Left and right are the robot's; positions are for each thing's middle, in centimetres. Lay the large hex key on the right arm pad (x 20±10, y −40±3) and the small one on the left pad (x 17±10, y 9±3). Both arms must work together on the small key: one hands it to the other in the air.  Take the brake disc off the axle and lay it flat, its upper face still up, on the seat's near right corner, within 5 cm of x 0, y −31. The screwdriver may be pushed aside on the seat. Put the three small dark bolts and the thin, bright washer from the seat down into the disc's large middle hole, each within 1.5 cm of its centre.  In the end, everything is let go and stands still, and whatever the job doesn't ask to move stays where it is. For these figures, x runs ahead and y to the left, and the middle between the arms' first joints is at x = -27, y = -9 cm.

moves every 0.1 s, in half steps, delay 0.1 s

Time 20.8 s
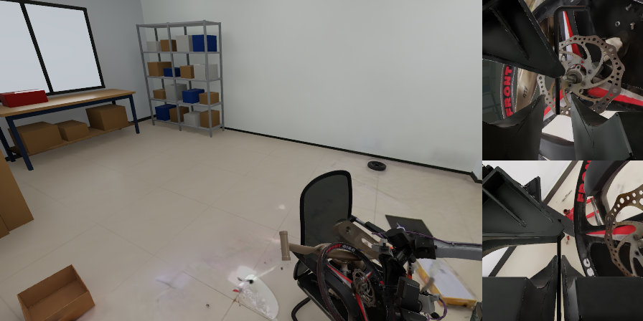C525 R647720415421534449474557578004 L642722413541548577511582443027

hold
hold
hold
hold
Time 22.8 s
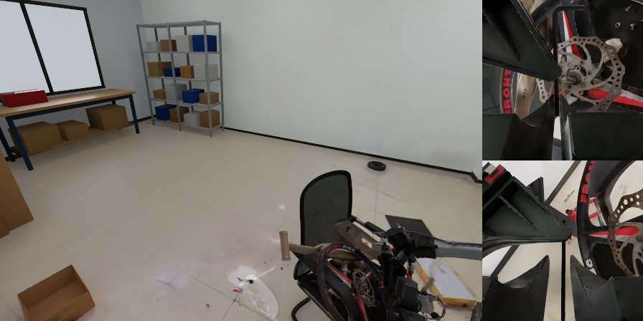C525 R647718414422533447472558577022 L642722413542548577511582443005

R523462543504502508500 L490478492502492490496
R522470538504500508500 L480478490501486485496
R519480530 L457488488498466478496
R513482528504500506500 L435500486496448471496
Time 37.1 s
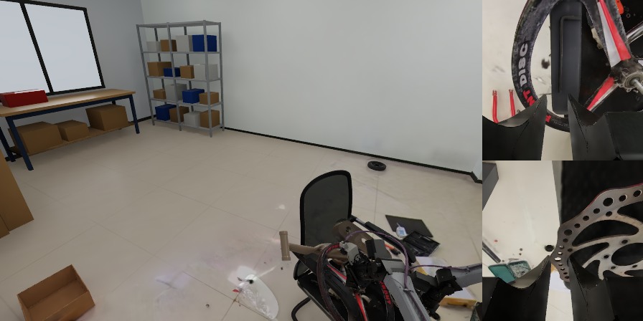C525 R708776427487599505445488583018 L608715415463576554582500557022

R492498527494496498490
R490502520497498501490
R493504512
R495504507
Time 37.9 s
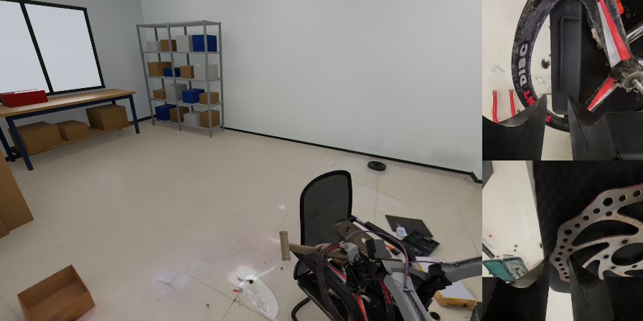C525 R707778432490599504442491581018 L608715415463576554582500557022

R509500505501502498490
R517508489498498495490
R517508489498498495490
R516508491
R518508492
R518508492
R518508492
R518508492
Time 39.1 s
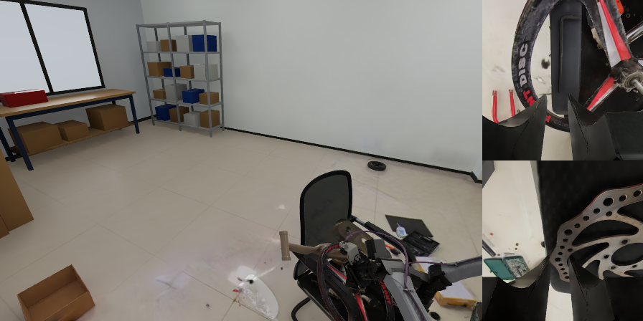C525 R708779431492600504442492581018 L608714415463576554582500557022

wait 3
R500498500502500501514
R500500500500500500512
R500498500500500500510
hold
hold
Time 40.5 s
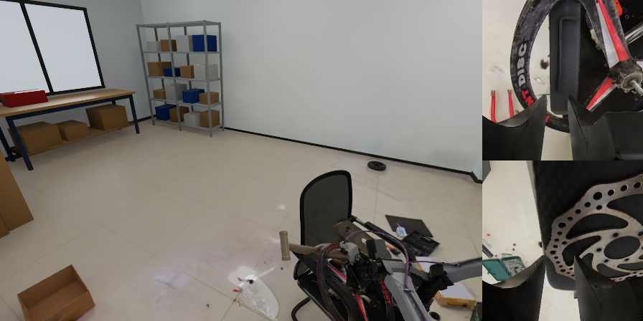C525 R707776432489599506442489581030 L610714415463575555582499557022

R493460508499504504500 L595560509504510501500
R499452508496510511500 L615596506499516504500
R503442510494518521500 L619614506496518505500
R515418523492534540508 L614624508495522509500
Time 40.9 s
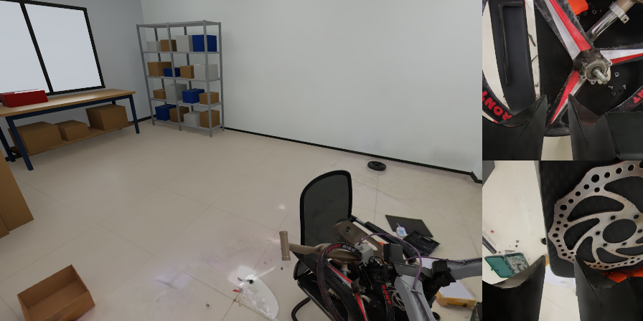C525 R710769432488599505445490583030 L630722420471571564588494547022

R526402533489548553508 L609628511493526512500
R539394549488562566511 L601632514494530511500
R544394559490568573507 L596638518494534511500
R546406560489566570510 L578644527493532512500
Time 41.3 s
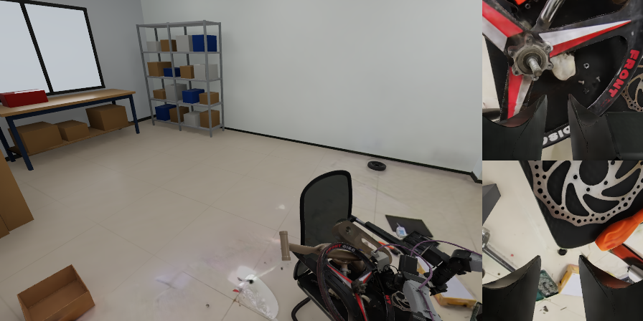C525 R720756438467594509477483596041 L648737427480567571594493534022

R545416557492562567507 L567650531493532514500
R535430549492556561505 L554634539493528512500
R531436543494550557500 L547616541497526509500
R524450534493540548500 L524596534497520509500
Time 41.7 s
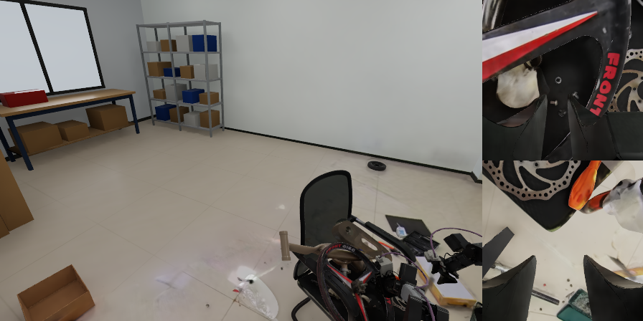C525 R733745448447581525526487596050 L661758439488563577598493521022

R519462530491534541500 L506582530495516507500
R511472523492522533500 L498564516493512506500
R508474520495516526500 L497550509494510504500
R504474518500508517500 L491546495492508505500
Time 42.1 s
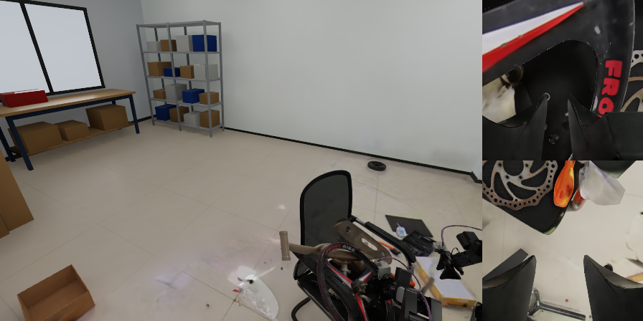C525 R738743450440574530541496591050 L663767443491563577599495516022

R504476518504502512500 L488552481489506507500
R502478518505502508500 L489546477489506507500
R500480517505500508500 L489542477490506505500
R493492508502498507500 L483536477491502507500
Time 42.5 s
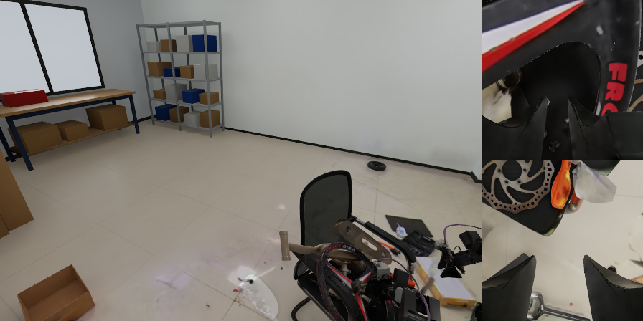C525 R739742451439573532543497590050 L663769444492562578599495514022

R485502501499494508500 L479536477490500509500
R485502501497496508500 L478536479490500509500
R487502500497496508500 L478534479490500509500
R488504498497498508500 L479534477490500509500
R489502500497498508500 L478534479490500509500
R488504498497498508500 L478534479490500509500
R489502500497498508500 L479534477490500509500
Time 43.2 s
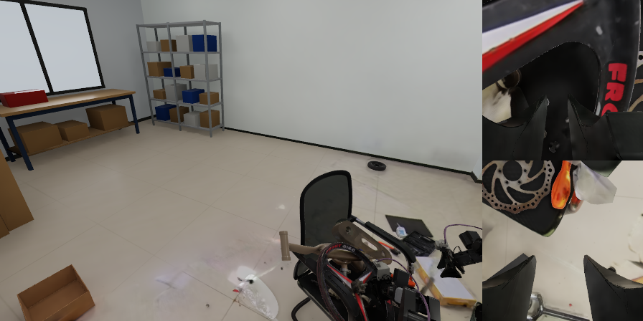C525 R738742451438572531542497591050 L663770444492562578599496514022

R489502500497498508500 L482532480491500507500
R494502500498498506500 L488522487494500504500
R496500500 L494510493
L497502497
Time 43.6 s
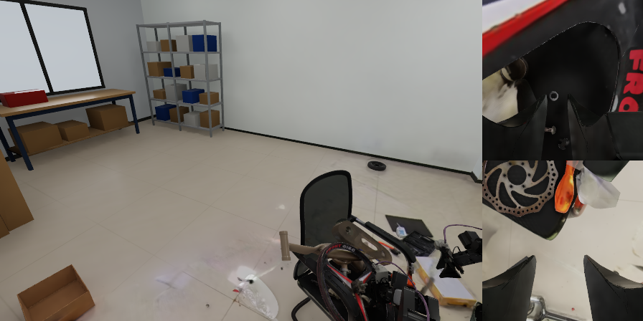C525 R737742451436571530542500591050 L660774442490565575599499514022

hold
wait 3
L499508502
L496516505502500501500
L496522505
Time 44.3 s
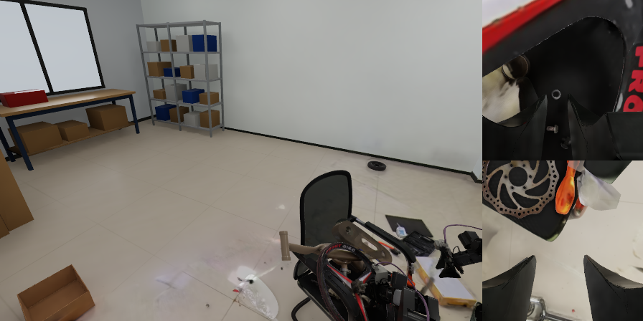C525 R737742451435570530541500591050 L660774441490565575599500514022

L496526505
L497522503
L498514506
L500508504
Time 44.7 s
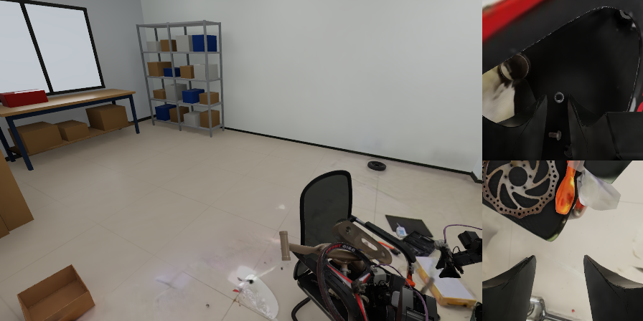C525 R737742451435570530541500591050 L659778442489565575599500514022

L502504505
L503502503
L505502504
L505502504
L505502504
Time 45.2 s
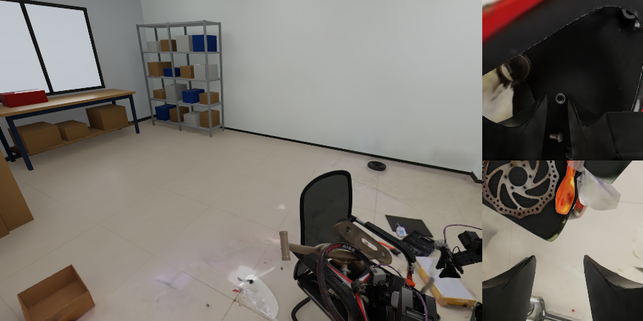C525 R737742451435570530541500591050 L659778442489565575599500514022

L503502503
hold
hold
hold
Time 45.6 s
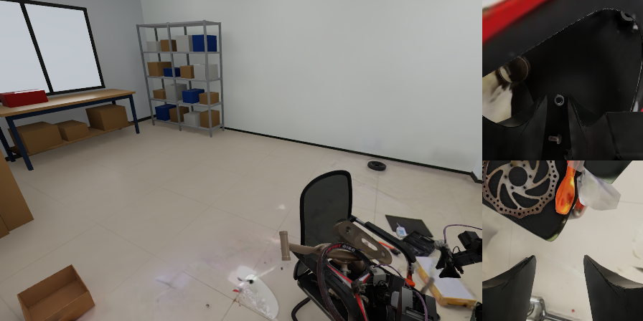C525 R737742451435570530541500591050 L659778442489564576599500514022

L502502501500500500478
L502502501500500500478
L501502498500500500491
L501502498500500500491
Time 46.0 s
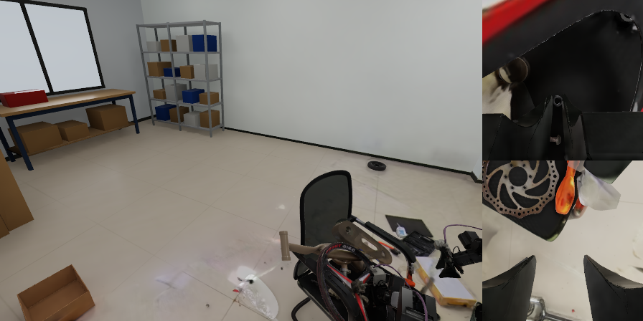C525 R737742451435570530541500591050 L659778442489564576599500514010

L501502498499500502491
L513480500503502499491
L525456501508504495491
L528432506511504493491
L533410510514504492491
L537398505514510492491
L542388507514514492491
L556362504516522491491
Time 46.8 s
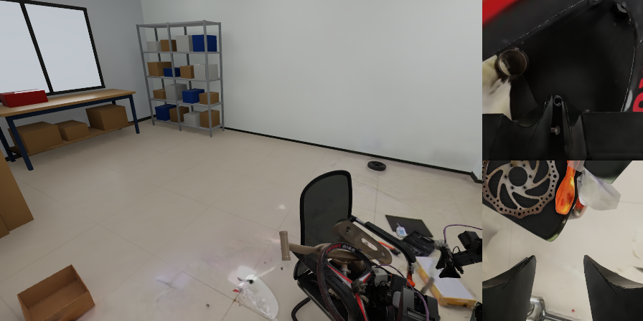C525 R737742451435570530541500591050 L660777440489566575599502512010

L575344500517530489491
L599340498518536487491
L611344501518540485491
L620404504512542490491
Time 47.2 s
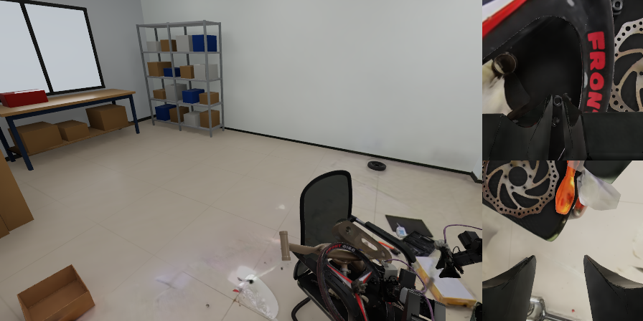C525 R737742451435570530541500591050 L668764438499565576600502500010

L623458507505544493491
L625492519504544495491
L623522526503542497491
L607528529504538495491
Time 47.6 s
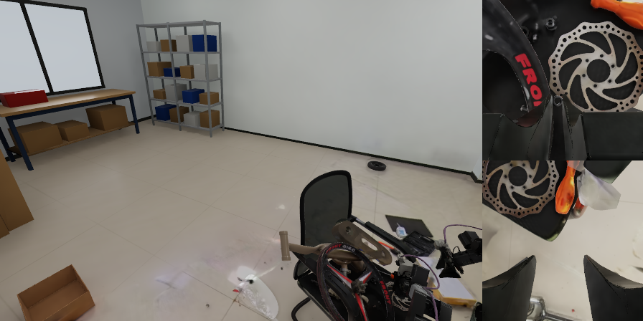C525 R737742451435570530541500591050 L686763440516565575597501478010

L596514534507534494491
L580498532507530492491
L570490530508526490491
L545486529508518490491
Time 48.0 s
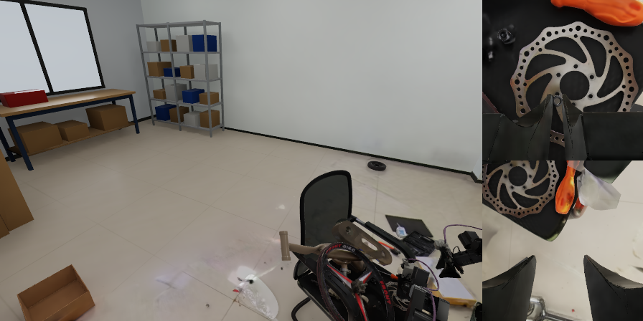C525 R737742451435570530541500591050 L694771444525565572594501467010

L522484534507510492491
L515480529507506492491
L517478523507504492491
L510488512505504493491
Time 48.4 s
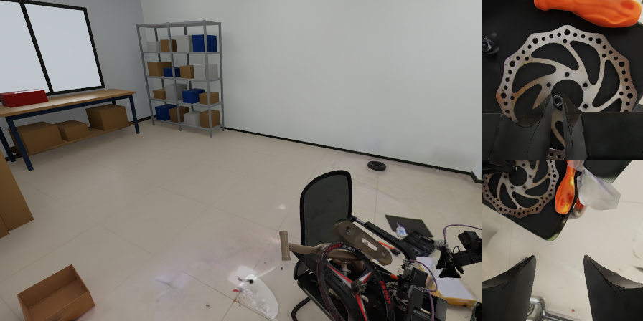C525 R737742451435570530541500591050 L697775445528565571593501462010

L506500502501504496491
L504498500
L503500499
hold
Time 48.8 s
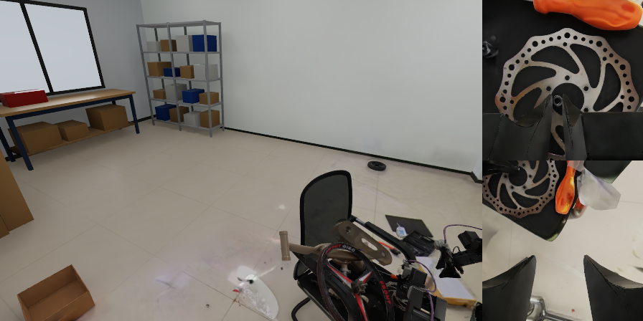C525 R737742451435570530541500591050 L697776446529564571592501462010

hold
hold
L503498499
hold
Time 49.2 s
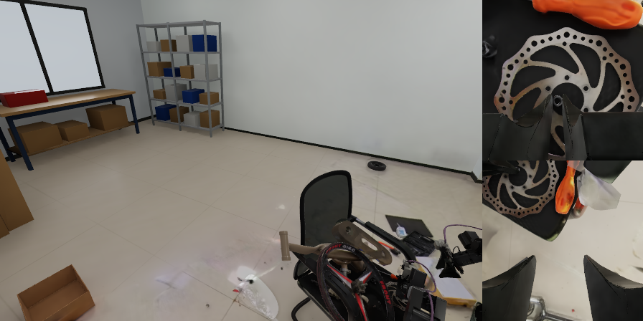C525 R737742451435570530541500591050 L697776446529564571592501461010

hold
L500494500
L500494500
L502494501
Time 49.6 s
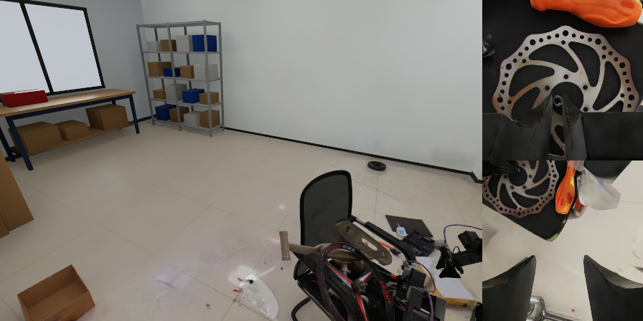C525 R737742451435570530541500591050 L697777446530564570592500461010

L501492503
L501492503
L501492503
L501492503
L501492503
L501492503
L501492503
L502494501
L501494503
L501494503
L501494503
L501494503
L502494501
L502494501
L502494501
L502494501
L502494501500500500514
L502494501500500500513
L501494503501500498510
L502494501
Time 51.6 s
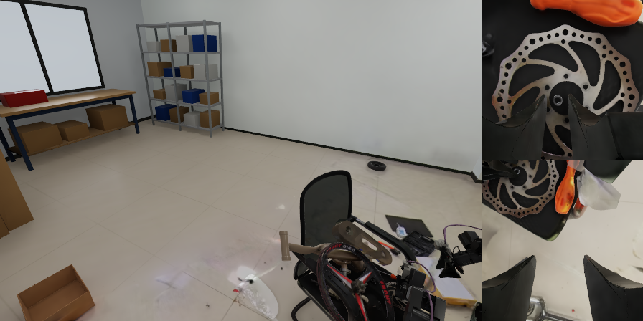C525 R737742451435570530541500591050 L697777446530565570592500460022

L502494501
L502494501
L510452512508500495500
L517406523516500487500
L519388524516500487500
L518382521515500488500
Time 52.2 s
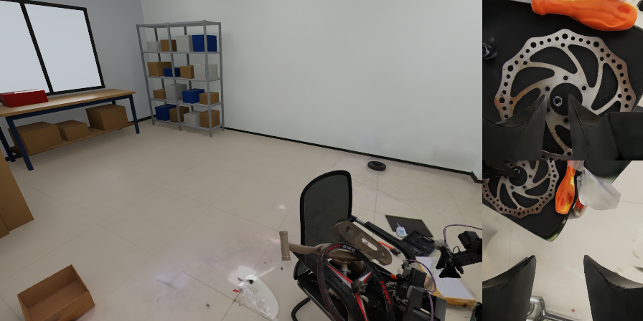C525 R737742451435570530541500591050 L698773446531563571592499460022

L499426497506502496500
L481476476494506504500
L455486454488510508500
L436480436487512512500
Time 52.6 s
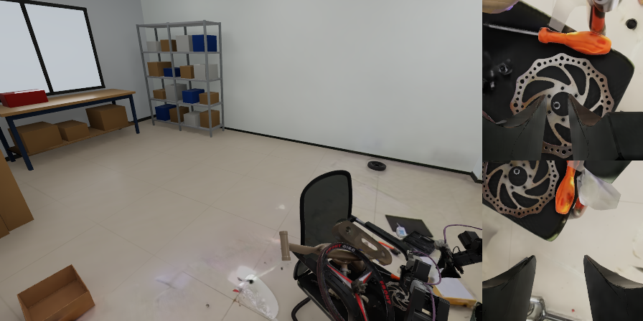C525 R737742451435570530541500591050 L698760447534559573591498459022

L423470437488514510500
L424462446493516508500
L411490458493516506500
L396522464493516508500
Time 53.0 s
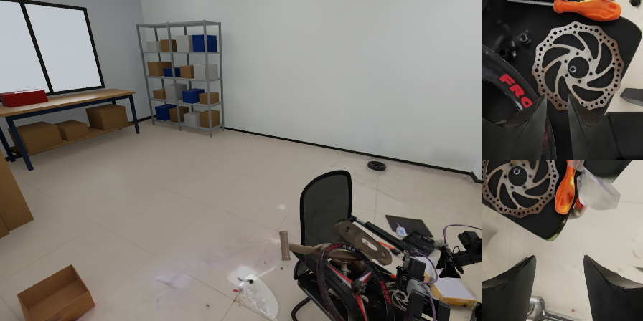C525 R737742451435570530541500591050 L685753438535564569589500455022

L393556467490514509500
L400566471490512509500
L427566473491512507500
L449562477492510505500
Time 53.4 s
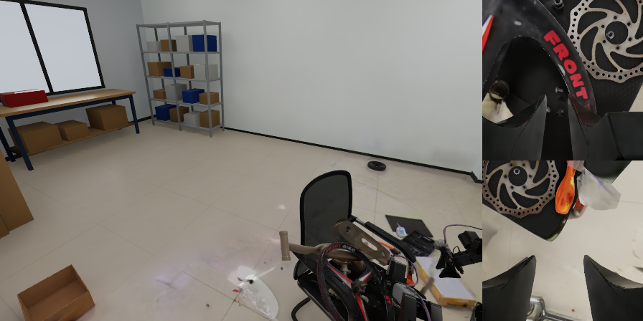C525 R737742451435570530541500591050 L667759435534568565588501453022

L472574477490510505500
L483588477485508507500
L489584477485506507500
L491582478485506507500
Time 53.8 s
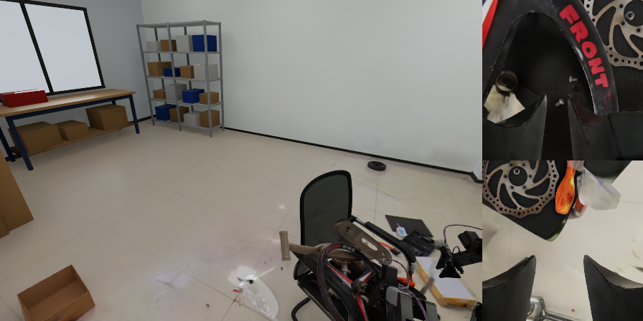C525 R737742451435570530541500591050 L662765435534569564587502451022

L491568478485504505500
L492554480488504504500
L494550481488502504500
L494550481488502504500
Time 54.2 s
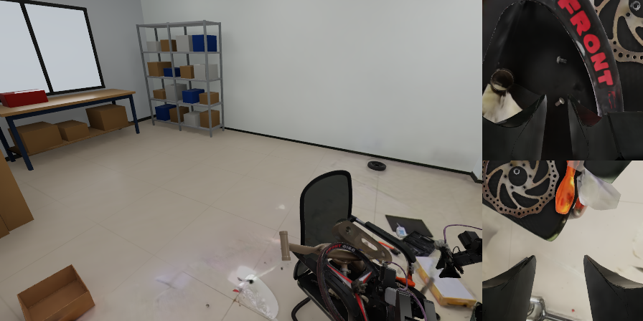C525 R737742451435570530541500591050 L661767434534570563586502450022

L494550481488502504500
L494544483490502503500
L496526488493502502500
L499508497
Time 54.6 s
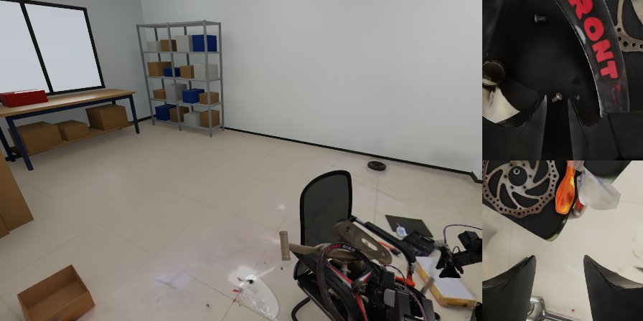C525 R737742451435570530541500591050 L660773431534574559586501449022

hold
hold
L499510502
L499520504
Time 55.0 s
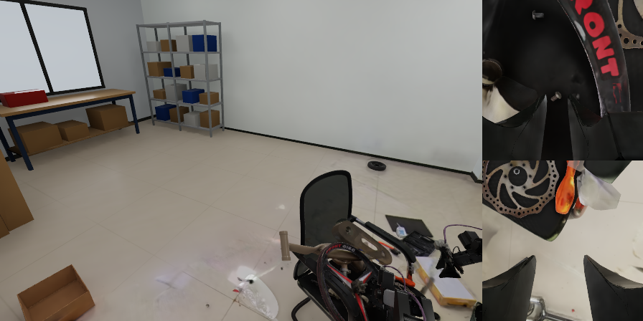C525 R737742451435570530541500591050 L660773431534574558586501449022

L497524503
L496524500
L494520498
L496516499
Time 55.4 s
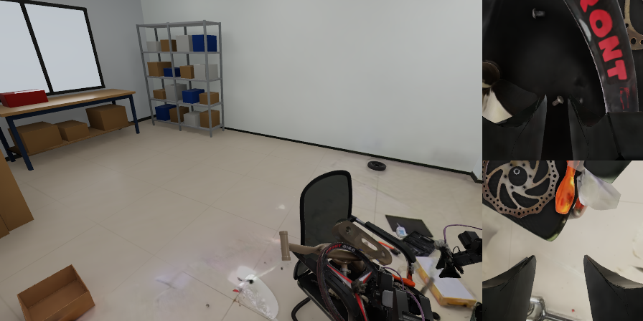C525 R737742451435570530541500591050 L660777432534574558586501449022

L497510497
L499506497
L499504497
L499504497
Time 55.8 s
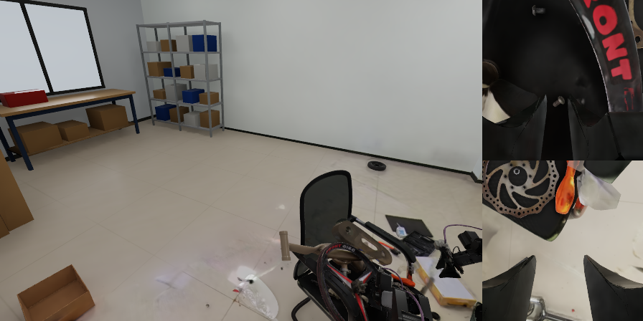C525 R737742451435570530541500591050 L660778432534574558586501449022

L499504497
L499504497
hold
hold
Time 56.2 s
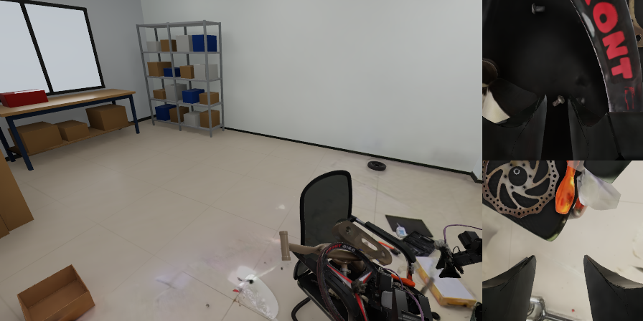C525 R737742451435570530541500591050 L660778432534574558586501449022

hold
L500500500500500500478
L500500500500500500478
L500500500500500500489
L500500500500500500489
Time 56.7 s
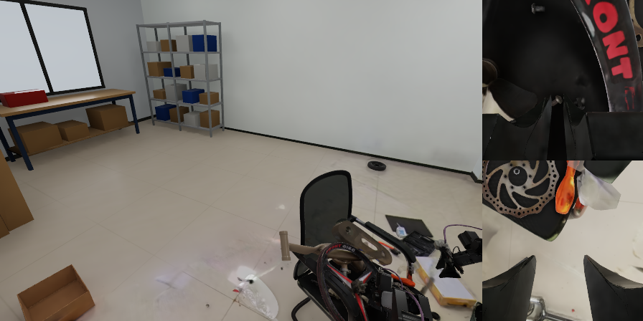C525 R737742451435570530541500591050 L660778432534574558586501449012

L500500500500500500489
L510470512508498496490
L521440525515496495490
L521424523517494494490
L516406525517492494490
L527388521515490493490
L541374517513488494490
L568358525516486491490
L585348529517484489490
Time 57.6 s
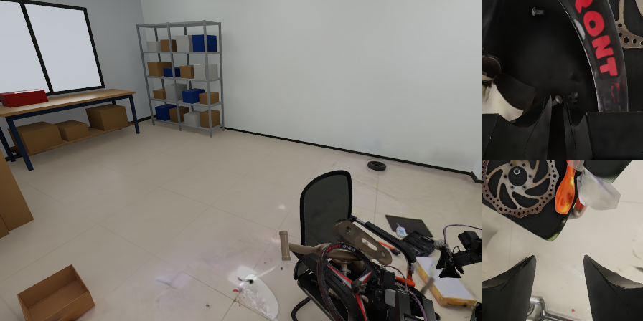C525 R737742451435570530541500591050 L663770431532575558587501451012

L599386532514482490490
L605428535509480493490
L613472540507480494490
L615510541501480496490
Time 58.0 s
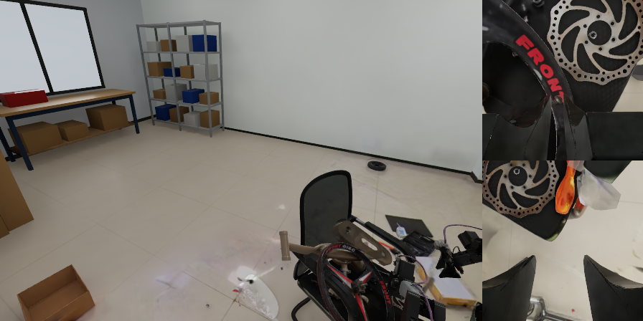C525 R737742451435570530541500591050 L678759434532572562589500454012

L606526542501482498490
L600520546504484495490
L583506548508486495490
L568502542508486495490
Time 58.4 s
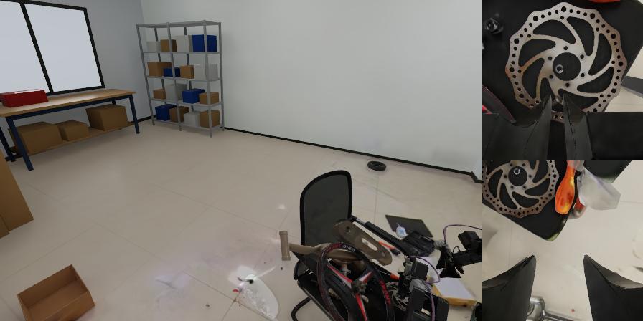C525 R737742451435570530541500591050 L697769440528574561591500458012

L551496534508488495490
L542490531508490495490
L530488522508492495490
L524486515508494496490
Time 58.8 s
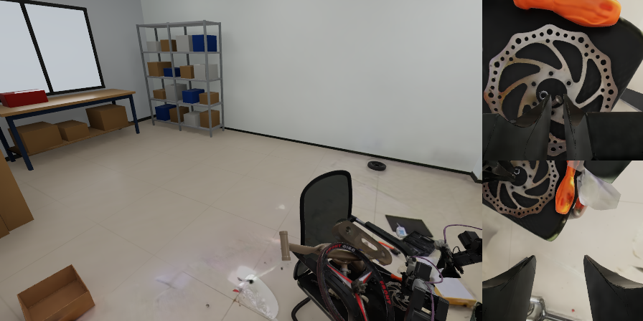C525 R737742451435570530541500591050 L701773444527573562592500460012

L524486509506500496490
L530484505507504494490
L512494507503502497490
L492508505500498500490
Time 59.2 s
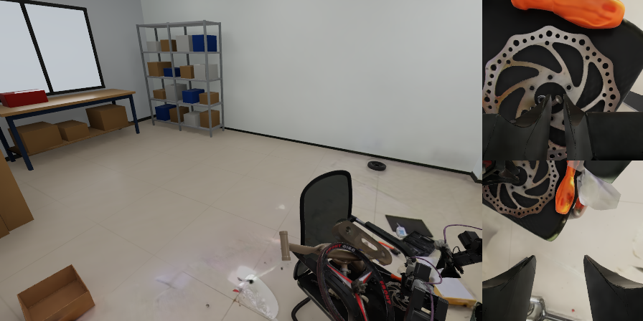C525 R737742451435570530541500591050 L702775445527573562592500461012

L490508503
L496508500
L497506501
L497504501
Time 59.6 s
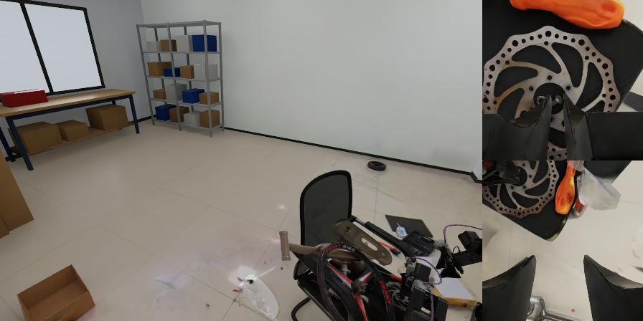C525 R737742451435570530541500591050 L702775444527573562592499461012

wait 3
L497502501499500502514
L500500500500500500511
L499498502500500500508
hold
hold
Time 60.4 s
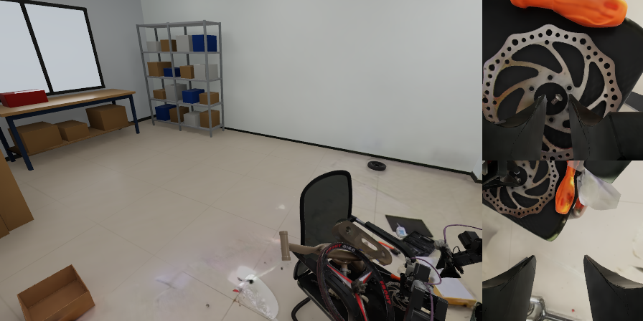C525 R737742451435570530541500591050 L701776444527574562592500461023

hold
L511452510508500495500
L518408521515500488500
L523390517514502484500
L529372515513506481500
L513386499509506486500
L499402487506508489500
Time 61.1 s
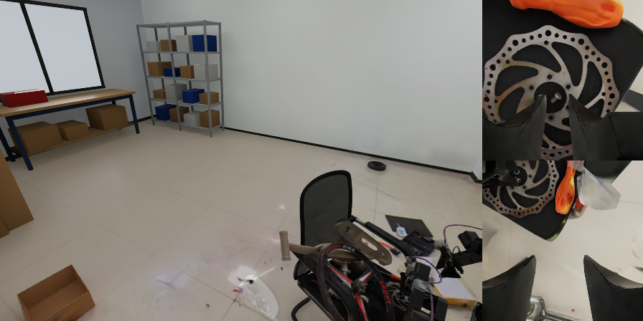C525 R737742451435570530541500591050 L702774444528574561592499460023

L467398473508508490500
L437398457508508490500
L417402454509510488494
L412402455511514487494
